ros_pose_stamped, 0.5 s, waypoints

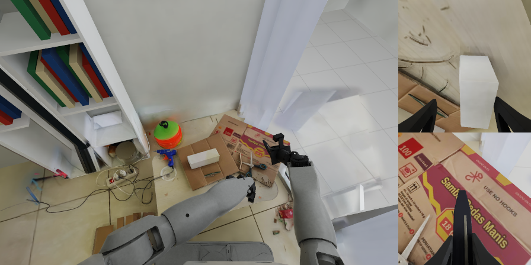R 592 -293 91, 67 24 -70, 35 -94 1, 20. L 393 -63 61, 15 19 -97, -93 36 -8, 58. Base. Camera 161 60 990, 51 1 -86, 0 -100 0
right_pose: {position: {x: 0.5921, y: -0.2933, z: 0.0907}, orientation: {x: -0.908, y: -0.163, z: -0.381, w: 0.064}}
right_gripper: {position: 0.0197}
left_pose: {position: {x: 0.3927, y: -0.0634, z: 0.0608}, orientation: {x: -0.566, y: 0.816, z: 0.034, w: 0.117}}
left_gripper: {position: 0.0577}
base: {forward: 0.0000, left: 0.0000, turn_left: 0.000}

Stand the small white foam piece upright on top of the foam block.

right_pose: {position: {x: 0.5921, y: -0.2934, z: 0.0907}, orientation: {x: -0.908, y: -0.163, z: -0.381, w: 0.064}}
right_gripper: {position: 0.0090}
left_pose: {position: {x: 0.3828, y: -0.0591, z: 0.0311}, orientation: {x: -0.564, y: 0.816, z: 0.025, w: 0.125}}
left_gripper: {position: 0.0252}
base: {forward: -0.0001, left: 0.0000, turn_left: 0.000}
